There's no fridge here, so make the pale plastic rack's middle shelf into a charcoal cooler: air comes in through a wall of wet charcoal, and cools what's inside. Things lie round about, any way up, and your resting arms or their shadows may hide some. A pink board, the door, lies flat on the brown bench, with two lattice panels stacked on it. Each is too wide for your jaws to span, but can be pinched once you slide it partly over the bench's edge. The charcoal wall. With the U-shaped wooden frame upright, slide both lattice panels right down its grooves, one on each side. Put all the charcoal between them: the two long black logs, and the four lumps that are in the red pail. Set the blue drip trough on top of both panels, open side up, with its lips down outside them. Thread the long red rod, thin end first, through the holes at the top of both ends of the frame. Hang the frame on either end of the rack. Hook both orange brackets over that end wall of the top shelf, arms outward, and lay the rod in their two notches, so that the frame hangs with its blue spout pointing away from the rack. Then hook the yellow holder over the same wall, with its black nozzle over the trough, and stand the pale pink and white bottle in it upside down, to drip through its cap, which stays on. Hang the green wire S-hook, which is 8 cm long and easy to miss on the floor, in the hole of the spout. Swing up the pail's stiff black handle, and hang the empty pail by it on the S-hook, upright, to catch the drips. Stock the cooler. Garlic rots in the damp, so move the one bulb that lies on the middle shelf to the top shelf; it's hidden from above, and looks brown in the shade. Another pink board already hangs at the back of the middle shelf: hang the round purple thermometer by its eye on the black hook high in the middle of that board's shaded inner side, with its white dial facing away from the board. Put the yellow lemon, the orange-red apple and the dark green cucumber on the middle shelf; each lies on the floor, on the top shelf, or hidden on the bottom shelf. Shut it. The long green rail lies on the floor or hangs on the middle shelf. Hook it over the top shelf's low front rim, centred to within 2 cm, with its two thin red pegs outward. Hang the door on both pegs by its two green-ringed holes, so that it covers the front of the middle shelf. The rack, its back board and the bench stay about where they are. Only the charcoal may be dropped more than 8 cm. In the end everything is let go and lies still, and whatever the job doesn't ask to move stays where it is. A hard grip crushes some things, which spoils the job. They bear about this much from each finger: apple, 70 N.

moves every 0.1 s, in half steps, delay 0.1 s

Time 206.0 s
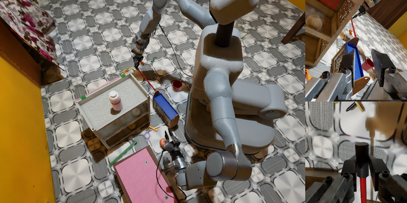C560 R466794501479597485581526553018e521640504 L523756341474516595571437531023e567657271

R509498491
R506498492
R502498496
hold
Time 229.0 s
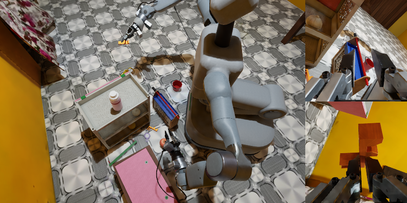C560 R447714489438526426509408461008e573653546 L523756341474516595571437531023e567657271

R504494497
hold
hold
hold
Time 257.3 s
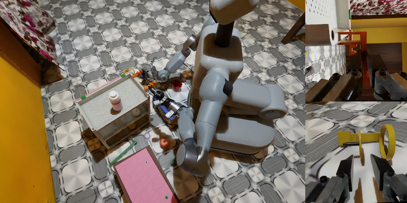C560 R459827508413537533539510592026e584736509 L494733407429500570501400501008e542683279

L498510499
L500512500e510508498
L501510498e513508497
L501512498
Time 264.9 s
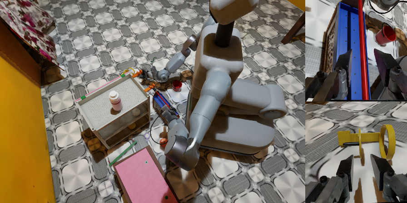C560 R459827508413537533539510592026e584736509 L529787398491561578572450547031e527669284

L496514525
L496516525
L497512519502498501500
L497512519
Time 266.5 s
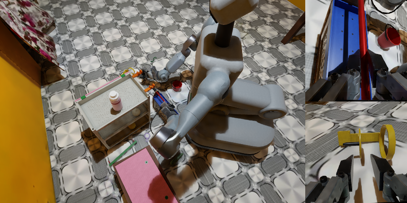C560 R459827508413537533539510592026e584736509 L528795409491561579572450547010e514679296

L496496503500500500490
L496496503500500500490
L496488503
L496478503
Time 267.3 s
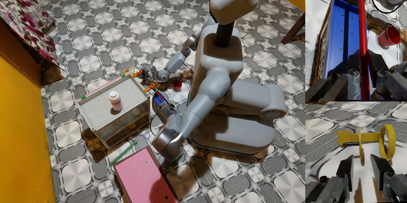C560 R459827508413537533539510592026e584736509 L528789407491563577571450549011e517674292

L500446518506500501490
L500468518505502503490
L500482513
L501484512
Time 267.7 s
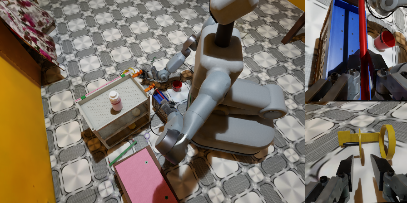C560 R459827508413537533539510592026e584736509 L528785408491563577572451549011e520671290

L500482513
L498482513
L498482513
L500484513
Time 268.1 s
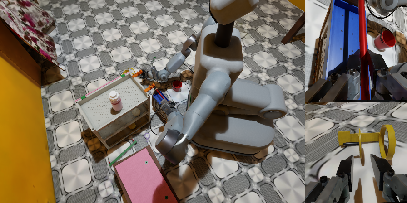C560 R459827508413537533539510592026e584736509 L528785408491563577572451549011e520671290

L502484514
L500484513
L502484514
L502484514
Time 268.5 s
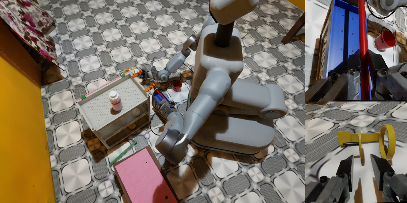C560 R459827508413537533539510592026e584736509 L528785408491563577572451549011e520671290

L502484514
L500484513
L500484513
L501486512
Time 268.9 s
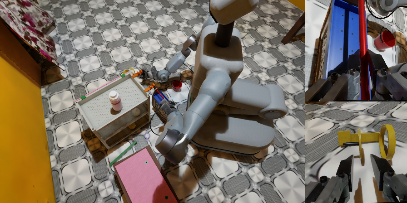C560 R459827508413537533539510592026e584736509 L528785408491563577572451549011e520671290

L501486512
L499486511
L499486511
L499486511
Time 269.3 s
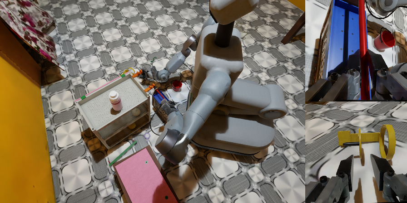C560 R459827508413537533539510592026e584736509 L528784408491563577572450549011e520671290

L499486511
L499488511
L497488510
L498490508
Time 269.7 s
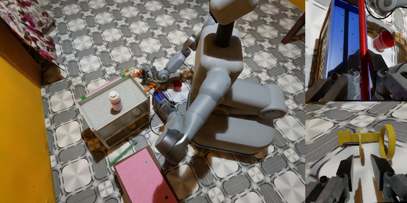C560 R459827508413537533539510592026e584736509 L528784408491563577572450549011e520671290

L498490508
L496490507
L496492507
L499492506
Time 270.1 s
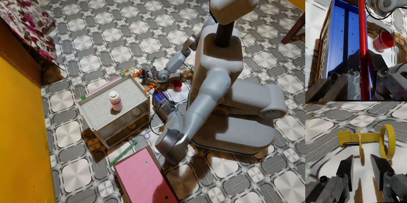C560 R459827508413537533539510592026e584736509 L528784409491562578572450548011e520670290

L499492506
L499492506
L499492506
L499492506
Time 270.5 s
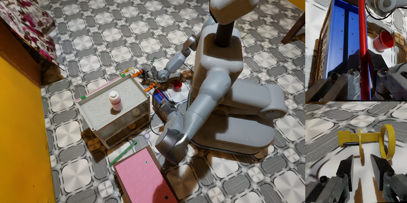C560 R459827508413537533539510592026e584736509 L528784409491562578572450548011e520670290

L497494505
L498496504
hold
hold
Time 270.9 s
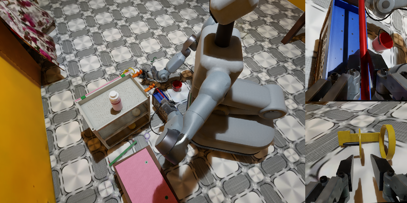C560 R459827508413537533539510592026e584736509 L528783409491562578572450548011e520670290

hold
hold
hold
hold
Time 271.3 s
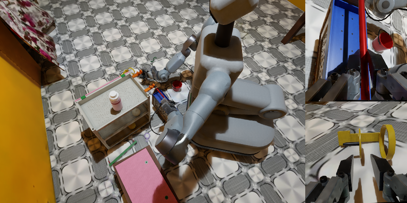C560 R459827508413537533539510592026e584736509 L528783409491562578572450548011e520670290

hold
hold
hold
hold
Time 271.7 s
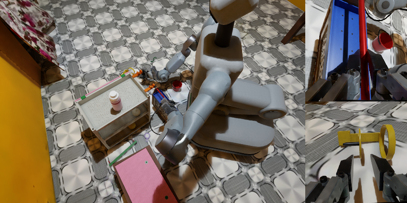C560 R459827508413537533539510592026e584736509 L528783409491562578572450548011e520670290

hold
hold
hold
hold
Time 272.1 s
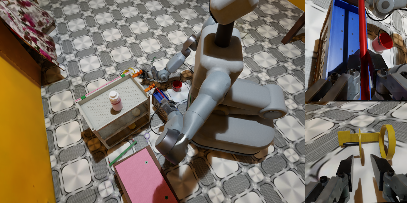C560 R459827508413537533539510592026e584736509 L528783409491562578572450548011e520670290

hold
hold
hold
hold
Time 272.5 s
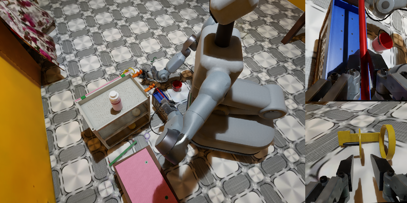C560 R459827508413537533539510592026e584736509 L528783409491562578572450548011e520670290

hold
hold
hold
hold
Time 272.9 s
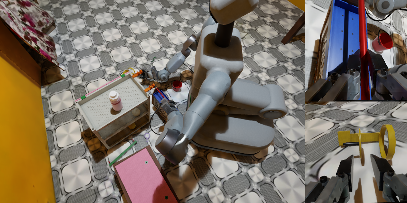C560 R459827508413537533539510592026e584736509 L528783409491562578572450548011e520670290

hold
hold
hold
hold
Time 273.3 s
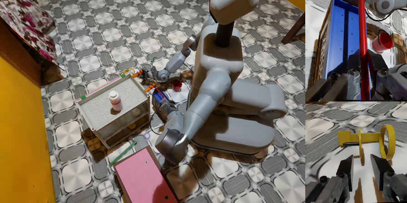C560 R459827508413537533539510592026e584736509 L528783409491562578572450548011e520670290

hold
hold
hold
hold
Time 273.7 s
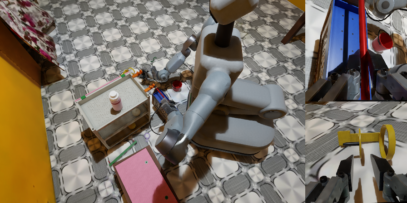C560 R459827508413537533539510592026e584736509 L528783409491562578572450548011e520670289

L494474508
L487450516
L484432523502498501490
L484428523
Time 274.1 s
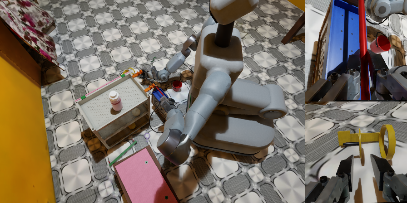C560 R459827508413537533539510592026e584736509 L526775412491562578572450548011e522667287

L485428524
L483426525
L483426525
L481428524502498501490
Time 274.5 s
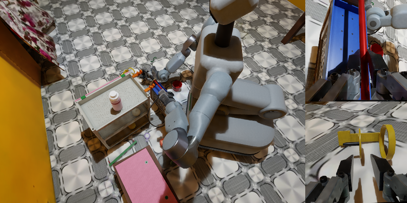C560 R459827508413537533539510592026e584736509 L523761416491562578572450548011e527661284

L480430526
L479430528
L475432532
L471434535503500504490
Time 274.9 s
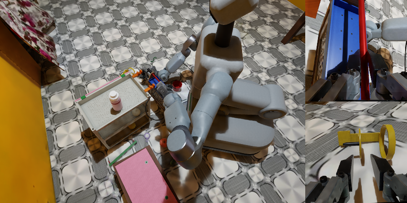C560 R459827508413537533539510592026e584736509 L519747422490561578571449549011e528657284

L469440538
L468444540502498501490
L472462533
L477480524
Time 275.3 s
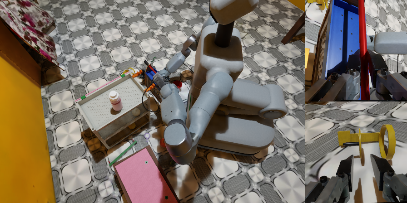C560 R459827508413537533539510592026e584736509 L514736430490560579571448548011e523653287

L477492518
L477490515
L478490513
L478492513
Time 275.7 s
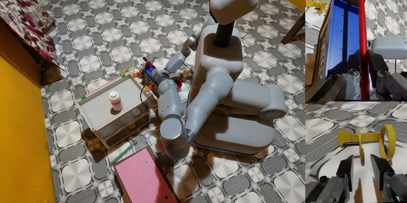C560 R459827508413537533539510592026e584736509 L512734433490560579571448548011e519651291

L479496510
L480496508
L480498508
L479500510
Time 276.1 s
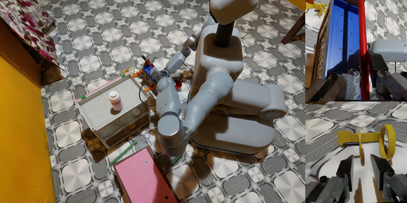C560 R459827508413537533539510592026e584736509 L511733435490560579571448548011e517650293

L480500508
L483502507
L486502506
L483502507
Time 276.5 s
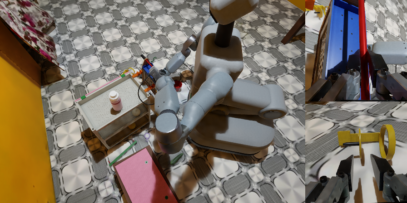C560 R459827508413537533539510592026e584736509 L509733437490560579571449548011e515650295

L483502507500496500490
L483502507
L486502506
L486502506
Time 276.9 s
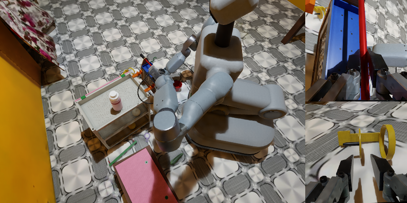C560 R459827508413537533539510592026e584736509 L508733439489560579570448549011e513650297

L483500507
L483500507
L483502507
L487502504
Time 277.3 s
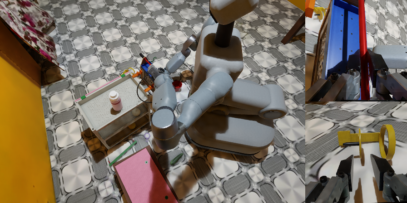C560 R459827508413537533539510592026e584736509 L507733440489560579570448549011e512649298

L488502501
L489502499
L489502499
L489502499
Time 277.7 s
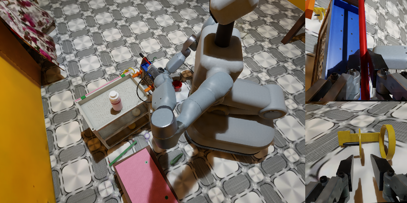C560 R459827508413537533539510592026e584736509 L506733440489560579570448549011e511649299

L491500500
L496500500
hold
hold
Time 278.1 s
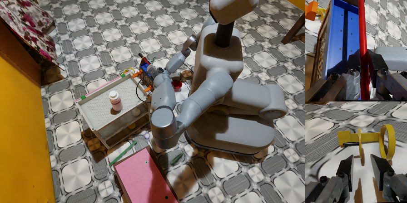C560 R459827508413537533539510592026e584736509 L505733440488560579570448549011e511649299

hold
hold
hold
hold
hold
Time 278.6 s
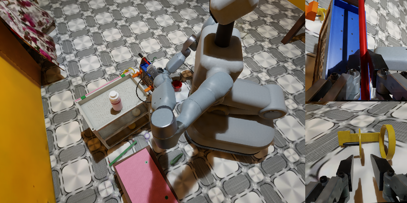C560 R459827508413537533539510592026e584736509 L505733440488560579570448549011e511649299

hold
hold
hold
hold
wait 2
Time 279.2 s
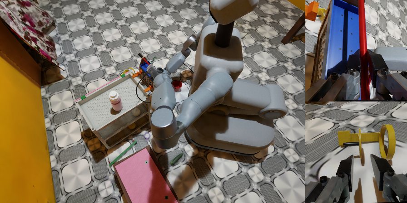C560 R459827508413537533539510592026e584736509 L505733440488560579570449549010e511649299

hold
hold
hold
hold
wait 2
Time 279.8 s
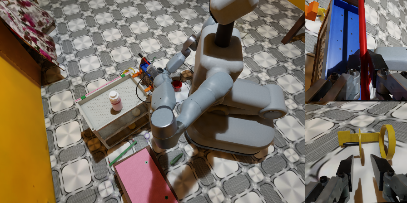C560 R459827508413537533539510592026e584736509 L505733440488560579570449549010e511649299

hold
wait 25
L493504492
L487508482499500502490
L485510481
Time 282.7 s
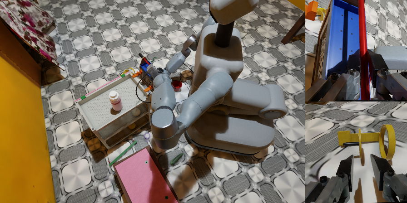C560 R459827508413537533539510592026e584736509 L505734439488560579571449549010e512649298

L481506484
L475500483
L473500482
L473500482
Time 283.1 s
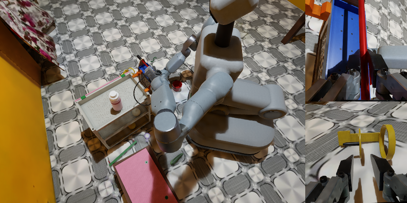C560 R459827508413537533539510592026e584736509 L501734436488560579571449549010e515650295

L473500482
L475500483
L475500483
L475500483
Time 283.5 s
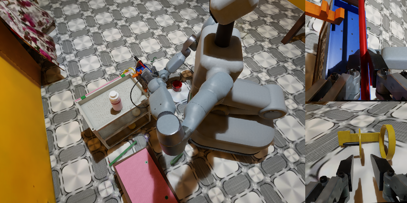C560 R459827508413537533539510592026e584736509 L497734433489560579571449549010e517650292

L473500482
L483500489
L485500490
L484500487
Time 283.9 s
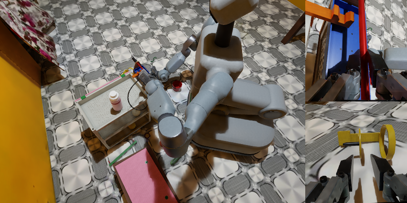C560 R459827508413537533539510592026e584736509 L493734431488560579571449549010e519650291

L480500486
L483500489
L487500491
L488504492
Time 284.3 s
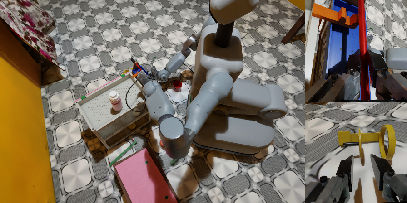C560 R459827508413537533539510592026e584736509 L491735429488560579571449549010e520650290

L490508493
L492510494
L494510495
L497510496
